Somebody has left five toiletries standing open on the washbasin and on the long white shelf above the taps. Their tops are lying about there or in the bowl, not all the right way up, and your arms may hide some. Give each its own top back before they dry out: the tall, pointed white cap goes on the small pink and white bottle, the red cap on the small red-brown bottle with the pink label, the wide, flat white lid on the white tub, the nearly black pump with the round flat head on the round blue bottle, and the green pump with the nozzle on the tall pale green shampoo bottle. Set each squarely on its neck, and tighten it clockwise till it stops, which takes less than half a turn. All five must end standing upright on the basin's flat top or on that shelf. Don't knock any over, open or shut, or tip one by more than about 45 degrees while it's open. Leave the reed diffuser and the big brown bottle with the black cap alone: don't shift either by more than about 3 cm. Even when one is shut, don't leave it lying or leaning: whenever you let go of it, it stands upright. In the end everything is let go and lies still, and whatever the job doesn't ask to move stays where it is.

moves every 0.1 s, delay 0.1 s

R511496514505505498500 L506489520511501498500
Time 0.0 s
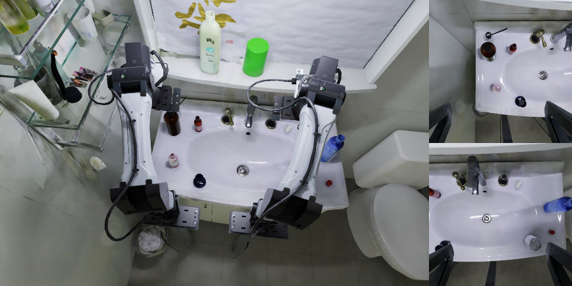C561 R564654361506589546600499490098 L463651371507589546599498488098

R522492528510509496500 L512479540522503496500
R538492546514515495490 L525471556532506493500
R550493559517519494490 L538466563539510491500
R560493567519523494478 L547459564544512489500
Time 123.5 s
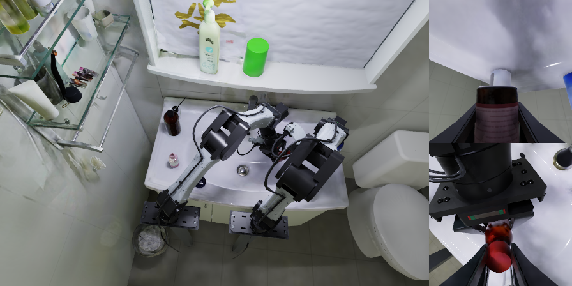C561 R575711356465589529580512559024 L572729357545578457565505576038

R509510499484566510500 L504492498500501497490
R509510498483567509500 L504492498
R509509496482567509500 L504493499
R508509494482568509500 L503493499
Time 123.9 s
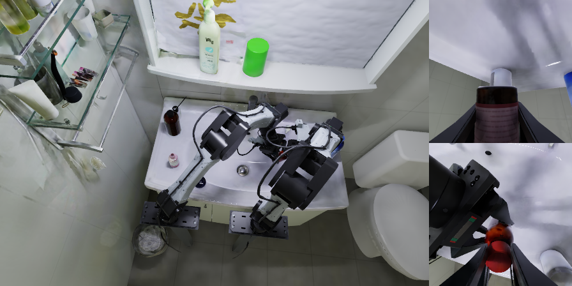C561 R575711356475591533597526500024 L572729357545577456565505576038

R508509493483569509500 L503494500
R506509492483569509500 L502495501
R505510490483570510500 L502496501
R503510489482571511500 L502496501
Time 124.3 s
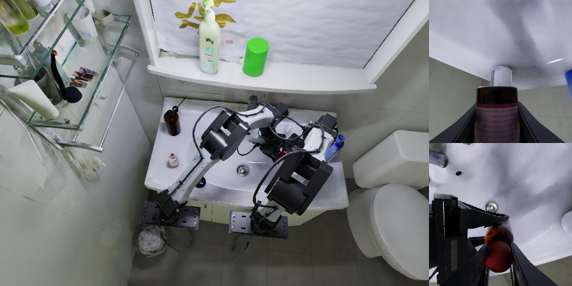C561 R576711357489595529569529434024 L572728357546577455566504575038

R501510488481574512500 L502497501
R500509487480578512500 L502496501
R500510488479580513500 L501497501
R498511489479582513500
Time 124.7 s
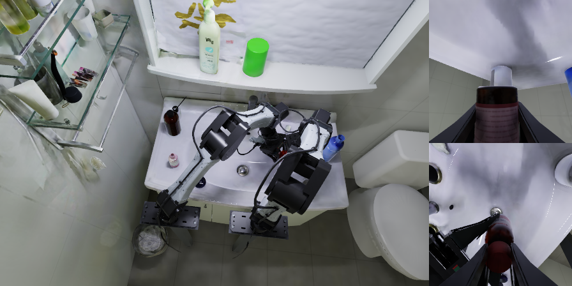C561 R577711356496598521519521404024 L573728357546577456567503575038

R498510492481574512500
R498509495483566511500
R498508496487550508500
R497508496491536506500
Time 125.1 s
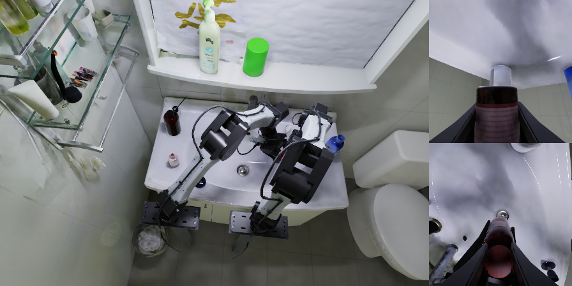C561 R578711355495600505451502413024 L573727357547577456566503575038

R497506496494522504500
R498503496495515503500
R500500496496510502500
R501497497497508502500 L500503500
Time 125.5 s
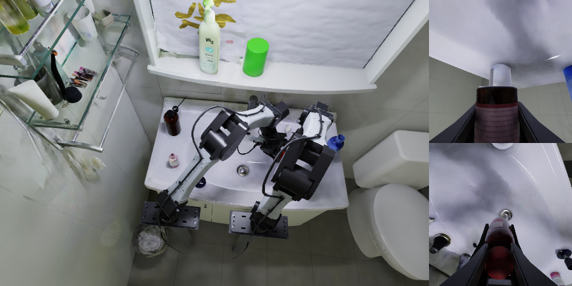C561 R578711355494600504440499420024 L573727357547577456566502575038

R502497497497506502500 L500505500
R501498498498505501500 L499506500
R500500498498505502500 L499508501
R500501499498505502500 L498509501
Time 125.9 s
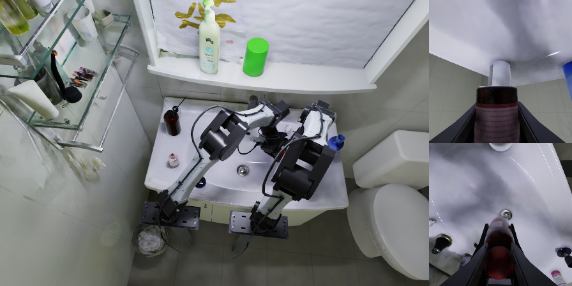C561 R578709355494600503438499421024 L573725357548576456566502575038

R500501499498505502500 L498508501
R500502498499505502500 L498509501
R500502499499505502500 L498508501
R500502499499504501500 L498508501
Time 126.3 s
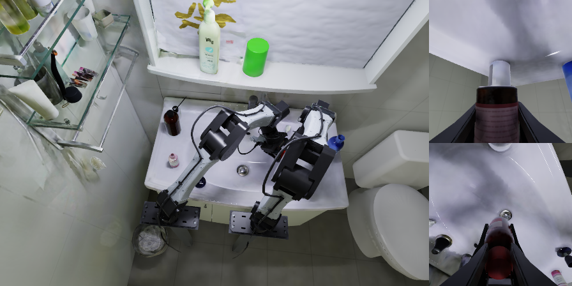C561 R578709355494600502438498421024 L574725357548576456566502575039

R500502499499504501500 L498508501
R500502499499504501500 L498508501
L498508501
L498507501
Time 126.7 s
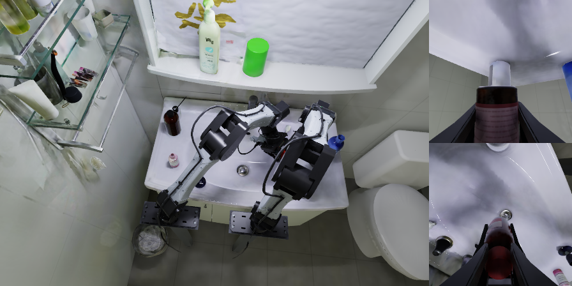C561 R578709355494600502436497423024 L573725357548576456566502575039

L498506501
L498505501
L498505502
L498505501
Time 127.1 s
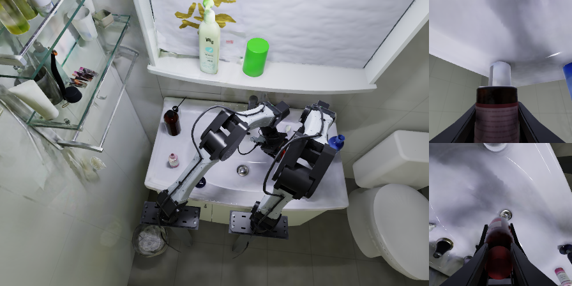C561 R578710355493600501434496425024 L573726357548576456566502575039

L498505501
L498505501
L498505501
L498505501
L498504501
L498504501
L498504501
L498504501
R500499500501496500514 L498504501
R500499501501494499510 L498504501
R502499503503483497505 L498503500
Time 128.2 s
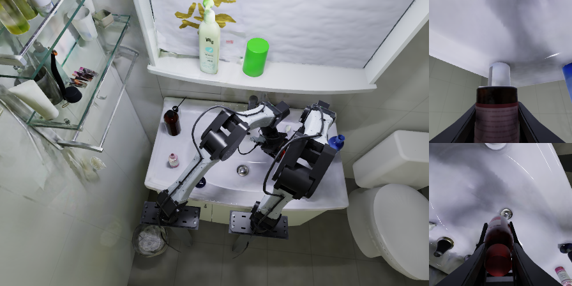C561 R578710355492600503434496425036 L573728357547577456566503575039

R506499505506473494500 L499496499
R505500507510454491500 L500493499
R505500508514439488500 L500493499
R504498507517429485500 L500493499
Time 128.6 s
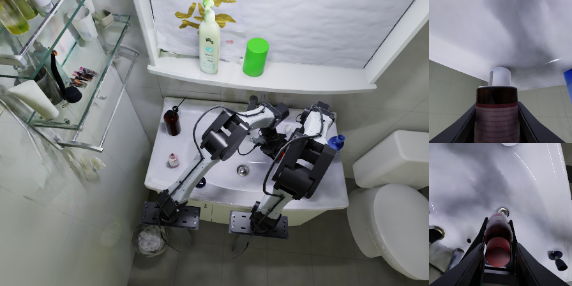C561 R577711356492600505455501411034 L573729357546577456566503575039

R505497506519425484500 L500493499
R506497505517435485500 L500493499
R507498504515445486500 L500493499
R507498505511462489495 L500493499
